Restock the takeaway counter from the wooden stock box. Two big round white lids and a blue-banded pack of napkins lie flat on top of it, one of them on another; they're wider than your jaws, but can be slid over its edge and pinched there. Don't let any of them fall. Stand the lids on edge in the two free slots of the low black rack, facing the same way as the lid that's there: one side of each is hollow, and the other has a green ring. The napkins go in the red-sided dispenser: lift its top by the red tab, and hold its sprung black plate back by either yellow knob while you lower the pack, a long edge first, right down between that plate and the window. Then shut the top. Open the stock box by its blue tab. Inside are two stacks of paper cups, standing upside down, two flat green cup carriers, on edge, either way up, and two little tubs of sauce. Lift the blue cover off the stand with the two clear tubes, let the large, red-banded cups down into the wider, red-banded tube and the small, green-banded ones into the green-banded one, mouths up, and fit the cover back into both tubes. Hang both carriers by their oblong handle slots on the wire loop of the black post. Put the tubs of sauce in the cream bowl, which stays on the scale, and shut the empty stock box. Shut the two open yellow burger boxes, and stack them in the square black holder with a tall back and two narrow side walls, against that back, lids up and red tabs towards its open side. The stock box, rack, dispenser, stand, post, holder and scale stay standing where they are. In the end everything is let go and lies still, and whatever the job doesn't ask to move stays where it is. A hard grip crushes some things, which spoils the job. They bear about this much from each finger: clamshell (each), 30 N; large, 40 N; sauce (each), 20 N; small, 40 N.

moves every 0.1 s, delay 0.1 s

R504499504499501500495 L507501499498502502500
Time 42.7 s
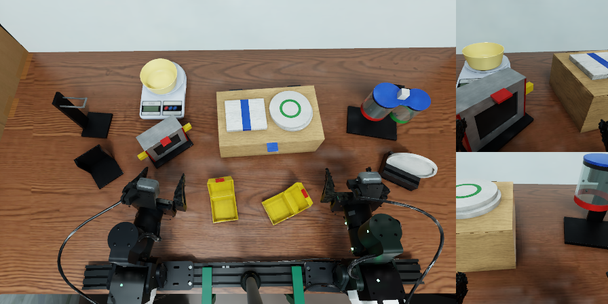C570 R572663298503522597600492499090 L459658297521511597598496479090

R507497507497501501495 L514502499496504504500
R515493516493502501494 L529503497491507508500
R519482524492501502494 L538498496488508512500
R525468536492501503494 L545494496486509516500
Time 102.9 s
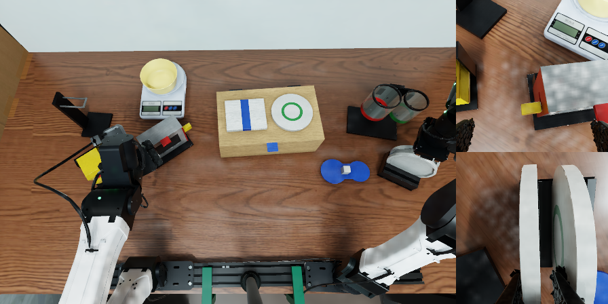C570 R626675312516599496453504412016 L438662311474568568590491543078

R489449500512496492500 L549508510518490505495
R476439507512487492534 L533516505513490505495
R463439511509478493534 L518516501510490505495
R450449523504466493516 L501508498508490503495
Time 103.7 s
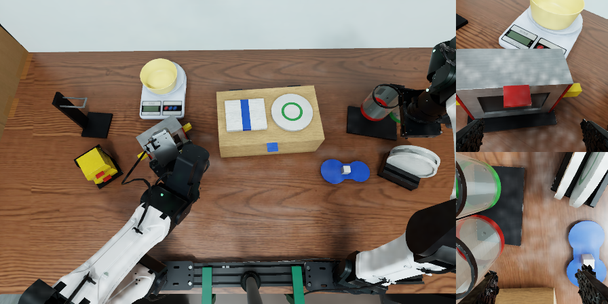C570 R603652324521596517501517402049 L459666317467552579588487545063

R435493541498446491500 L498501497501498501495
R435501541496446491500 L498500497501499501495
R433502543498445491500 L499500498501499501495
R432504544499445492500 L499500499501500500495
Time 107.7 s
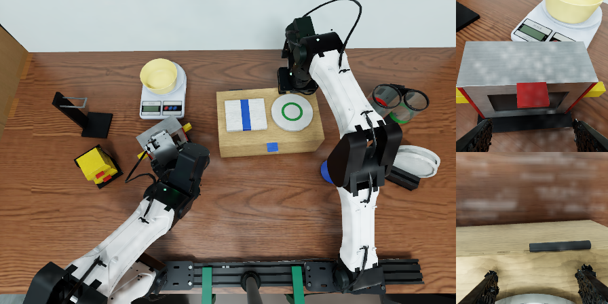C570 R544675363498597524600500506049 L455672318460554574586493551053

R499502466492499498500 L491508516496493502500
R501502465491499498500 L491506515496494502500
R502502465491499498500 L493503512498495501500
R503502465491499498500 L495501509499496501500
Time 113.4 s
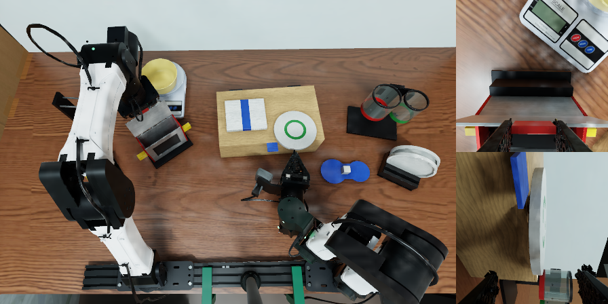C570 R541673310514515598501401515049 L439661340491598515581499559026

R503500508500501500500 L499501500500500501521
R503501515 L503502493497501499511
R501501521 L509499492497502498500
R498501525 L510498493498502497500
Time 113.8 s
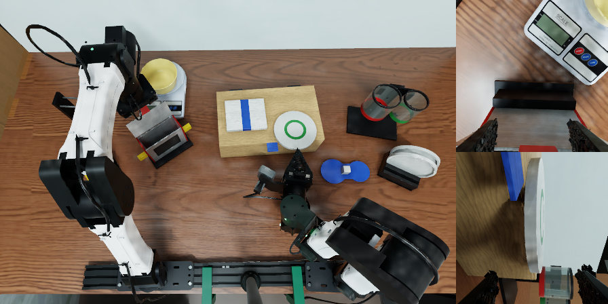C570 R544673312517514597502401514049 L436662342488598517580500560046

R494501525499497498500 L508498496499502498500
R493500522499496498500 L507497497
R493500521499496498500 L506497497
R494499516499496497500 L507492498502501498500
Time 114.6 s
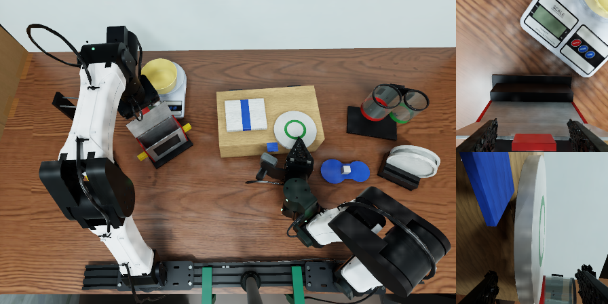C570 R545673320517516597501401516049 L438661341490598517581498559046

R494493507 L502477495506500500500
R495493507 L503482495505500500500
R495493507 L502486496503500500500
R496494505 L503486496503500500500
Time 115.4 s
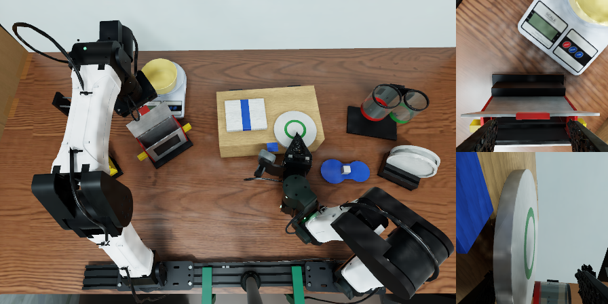C570 R543671321515515598501401515049 L439655340490597522581495558046

L502485498504500500500
R500500500500500500492 L502487498504500500500
R500500500500500500492 L502488499504500500500
R500500500500500500484 L502488499504500500500
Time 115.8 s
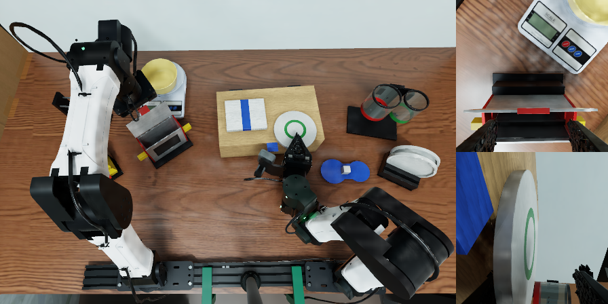C570 R543671321515515598501401515044 L439654340490597523581495558046

R500500500500500500484 L502488499504500500500
R500500500500500500484 L501490499503500500500
R500500500500500500484 L501495500
R500500500500500500485
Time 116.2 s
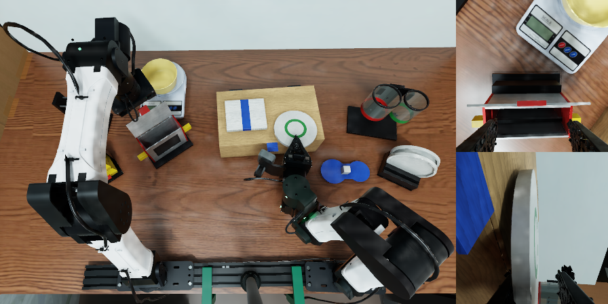C570 R543671321515515598501401515020 L439651339490596526581493558046

R500500500500500500489
R500500500500500500492
R500500499500500500493
R501500499500500500495
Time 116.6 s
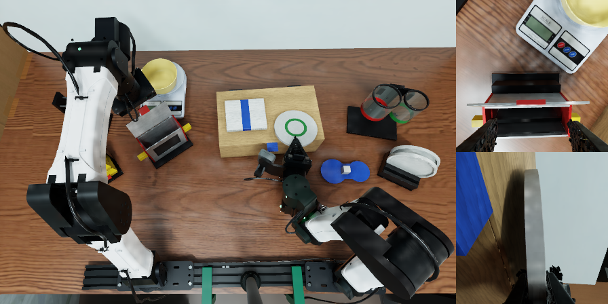C570 R543671322515515598501401515008 L440650339490596526581493558046

R500501499500500500495
R500501499
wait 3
R500498499 L510498504501503501514
R500496499 L521494507502505502514
R499488498 L544493514504510503507
R498481498 L560493520506513504500
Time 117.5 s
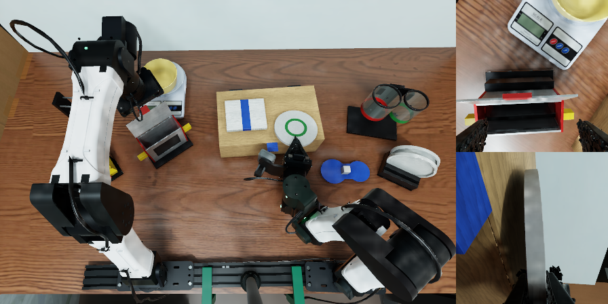C570 R544670321515515598500401516008 L445649341491596528584492554060

R500472496 L569504523505515506500
R502466495501500503492 L570515526505515507500
R513470491498502504492 L568525526504515508500
R522474488496504507492 L566527526505514508500
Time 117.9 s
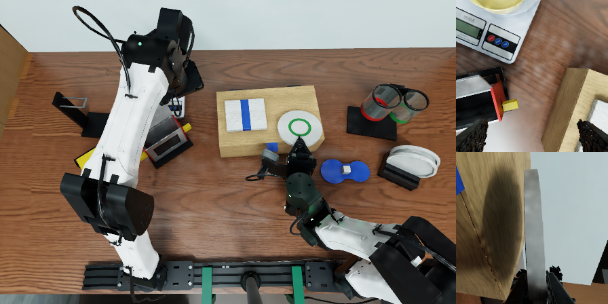C570 R545665319516520597497402520008 L471648347496592538593490535060

R530482485494506509492 L565529525505514508500
R535485484493508511492 L564531525505514509500
R538487482491508512492 L559538524505513509500
R540486481491508513492 L553544523505513509500
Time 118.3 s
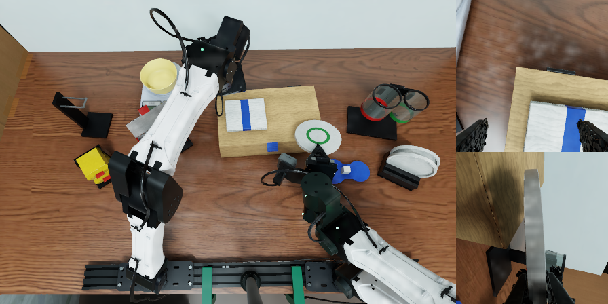C570 R558663312523534591499406535008 L497655355500589545598492517060

R544484478490509514492 L533544517502509508500
R547486476488508513492 L517540513499506507500
R548486475486508513492 L501532511498502506500
R547487476485506512492 L494528511498501505500
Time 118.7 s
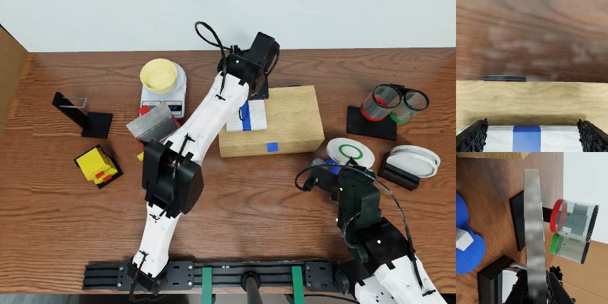C570 R577662301533553578514415551008 L510667358501588547600495506060

R543489477485503511492 L493524509498500504500
R541491478485500509492 L493523508497500504500
R540492478484498508492 L493521506497500504500
R542492478483497508492 L494518505497500503500
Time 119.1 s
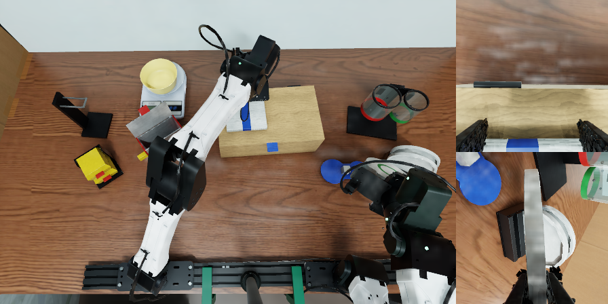C570 R598659289539570560533429562008 L511671360501589546600496506060

R537497488484495508492 L494513504498500503500
R531499497487494507492 L494512504498500503500
R519503511491492506492 L494512504498500503500
R512507518493493506492 L494512504498500503500
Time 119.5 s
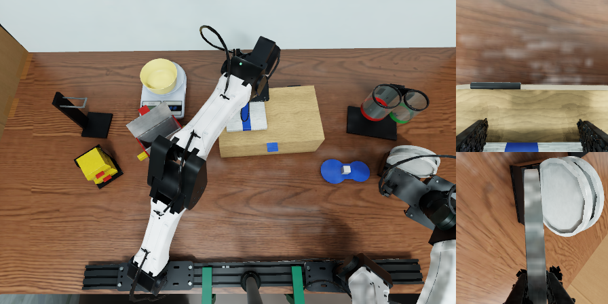C570 R612660283533584543542446573008 L511672360501589546600496506060

R508508521495494506492 L493512503498500503500
R509508521496496506492 L493508502
R509508519497497505492 L494502502
R508507518497498504492 L496501501
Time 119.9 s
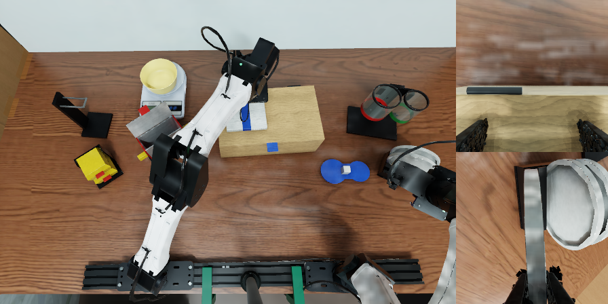C570 R616664288526589537542455579008 L510675361500590544600498505060

R506507516497498504492 L498501500
R506507515498499504492
R504505513498499503492
R503503512499499502492
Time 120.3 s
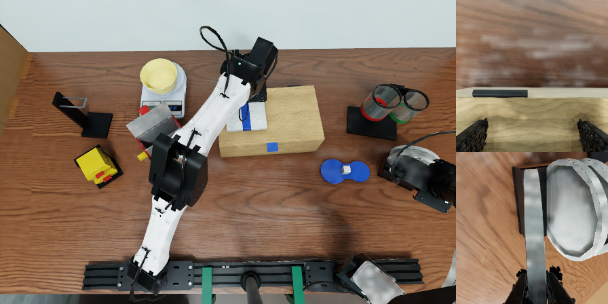C570 R618667291522592533544460580008 L509675361499590545600499505060

R501501510
R500500507
R500499506
R501499506
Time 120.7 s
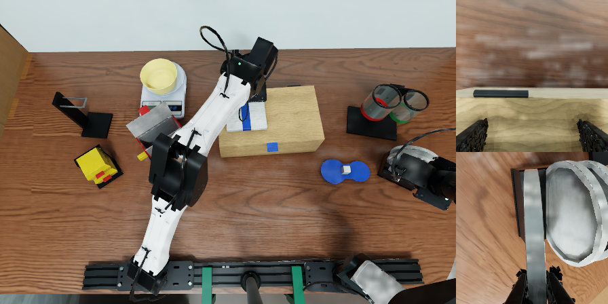C570 R619667292521592533544461581008 L509675361499589545600499505060

R501499506
R500499506
R500500505
R500500503
R500500502
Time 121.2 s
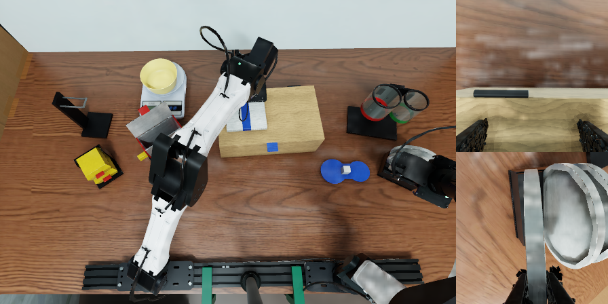C570 R619667293521592533543461581008 L509675361499589545600499505060

hold
hold
hold
hold
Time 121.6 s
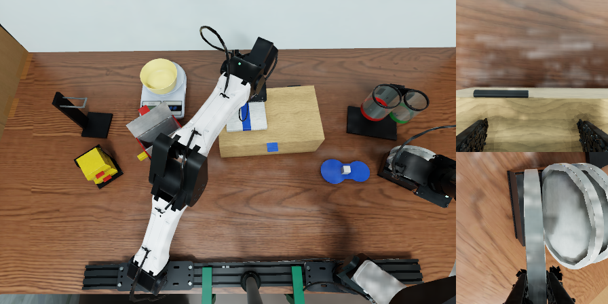C570 R619667293521592533544461581008 L509675361498590545600499505060

R500500501 L501501496
R501501501500500501492 L503501493499501500500
R503503502499500502492 L502501487498502501500
R504504501 L502501481497502502500
R503505500498501502492 L502501475495503502500
R502505499 L504500472495504502500
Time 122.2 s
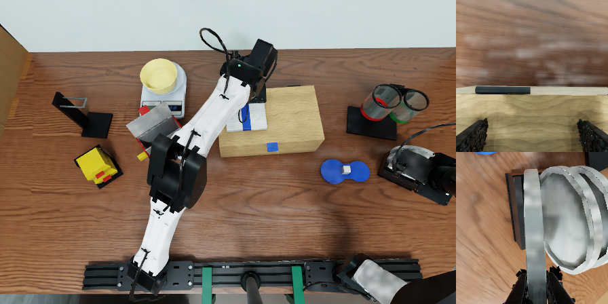C570 R619668294519593532544463581008 L509675360498589545600499506060

R502505498498500501492 L505501469494505502500
R501505496 L507502468494506502500
R500504495 L508502468494506502500
R499505493498501501492 L509503467494507502500
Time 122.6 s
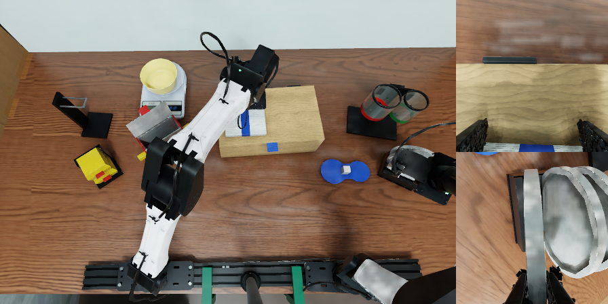C570 R619669295518593532545464582008 L508674354497590543600501505060

R498505492 L509504467494507502500
R497506491 L509504466493507502500
R496506490 L509504469493507502500
R496507490497501502492 L508504470494507501500
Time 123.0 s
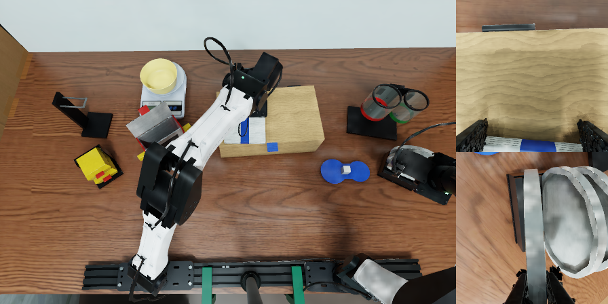C570 R619669295518593532545464582008 L508674348495591541600505502060

R497507492495500503492 L508504472494506501500
R497507495493500504492 L508504473494506500500
R500506498491500505492 L508504476494506500500
R503506500491500505492 L508503476494506499500
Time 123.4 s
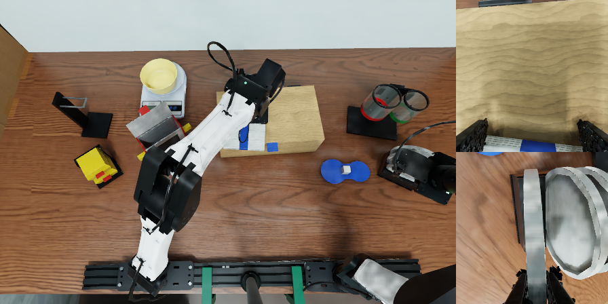C570 R619669295516594529545467583008 L508674343494591540600507500060

R504507500490500504492 L508503480495504499500
R504508501490500504492 L507502484496503498500
R504508502489500504492 L506498489499499495500
R505509502489500504492 L505494492502494492500
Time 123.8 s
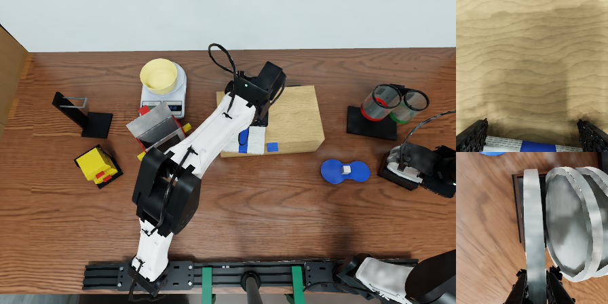C570 R621668296511597522547476585008 L508674342494592539600507499060

R505510503490500504492 L506484493505494492500
R505511503490500504492 L507474493509495492500
R505513503489500504492 L507461487517498495500
R505514503489500504492 L506448483526501498500
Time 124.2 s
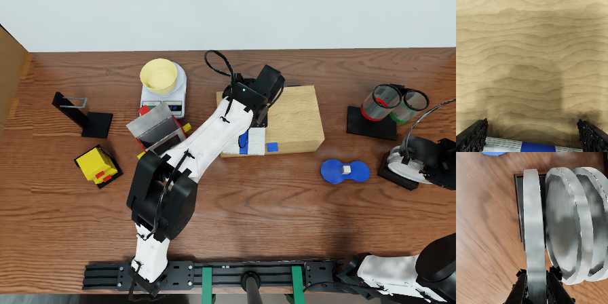C570 R622668299506599514547485587008 L508673341495590544600504504060

R506516504489500504492 L498445467529508507492
R506517504489500504492 L487447456529513516492
R505518502490500503492 L481462451527520528494
R503519500491500503492 L482475454527525537500
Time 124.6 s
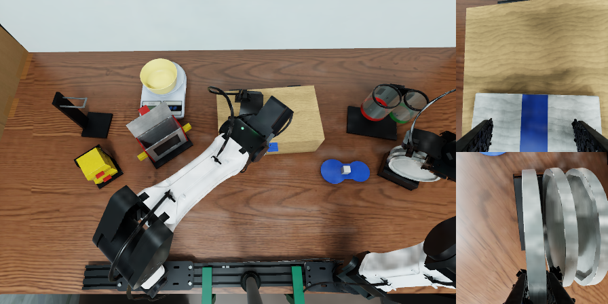C570 R623667301502600507548493588008 L509664329495576565599511495052

R502519497493500502492 L485486459526528544500
R501519495494500502492 L487491463526529548500
R500519494494500501492 L489492470525528548500
R500519494494500502492 L491493473523526548500
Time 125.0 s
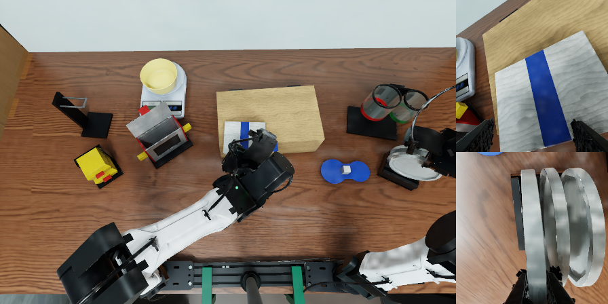C570 R624667302501600505548495588008 L507665315495552585582550474051

R500519494494500502492 L494495478521523546500
R500519494494499502492 L497497481519521544500
R501519494494499501492 L500500485516520542500
R500519494494499502492 L504505487514519541500
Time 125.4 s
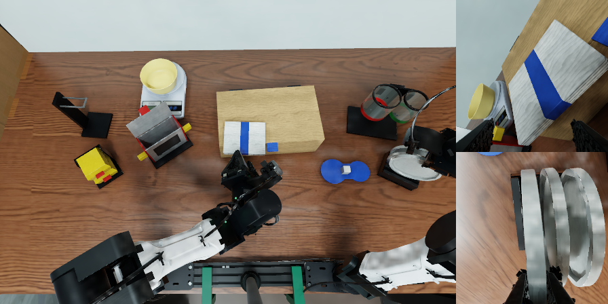C570 R624667302501600505548495588008 L507666308503529596551582474051

R500519494494499502492 L511514495512517540500
R501519494494500502492 L517520500511517539500
R501519494494500502492 L519519503509515533500
R500519494494499502492 L519515504506514528500
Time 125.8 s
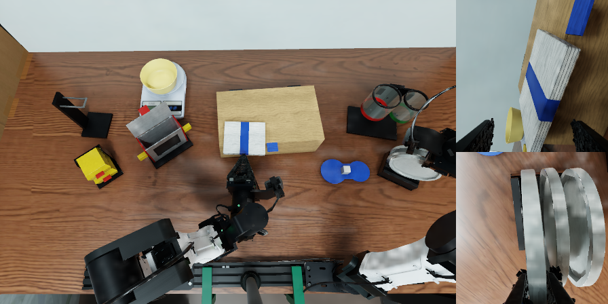C570 R624667302501600505548495588008 L510670307510516598518597482051

R500519494494499502492 L514507502504510518500
R500519494494500502492 L511500501502507510500
R501519494494500501492 L508496501502505503500
R500519494494500502492 L507494501501504500500
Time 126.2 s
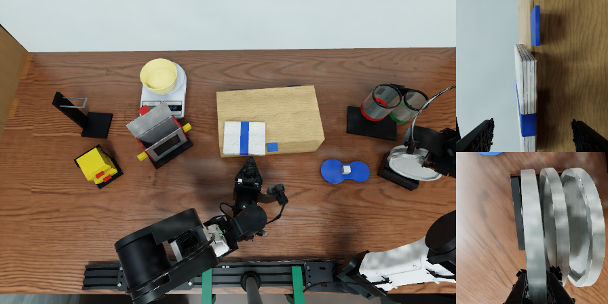C570 R624667302501600505548495588008 L512674307515516598497599485051

R500519494494499502492 L506495501501503499500
R500519494494499502492 L505495501501503498500
R500519494494499502492 L504495501
R500519494494499501492 L503495502
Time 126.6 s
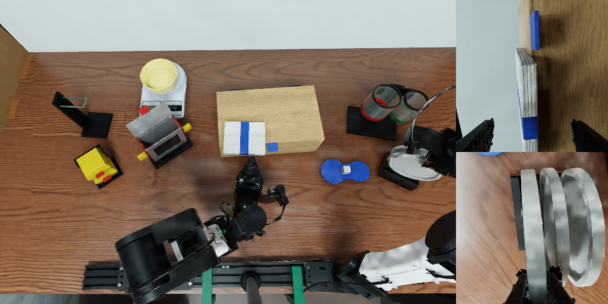C570 R624667302501600505548495588008 L513673307517515597496599485051

R500519494494499502492 L502497501
R500519494494499502492 L501497501
R500519494494499502492 L501497501
R500519494494499502492 L501498501
